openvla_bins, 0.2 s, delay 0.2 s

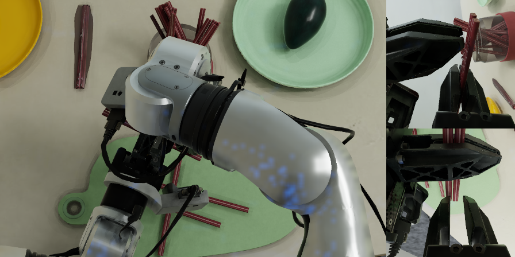R 1 17 770, 11 42 90, 38 -86 36, 14. L -38 -17 788, 35 -87 34, -21 29 94, 2. Camera 833, -2 -36 -93

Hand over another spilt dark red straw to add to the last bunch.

128 130 128 125 103 101 41 127 128 128 129 128 128 0
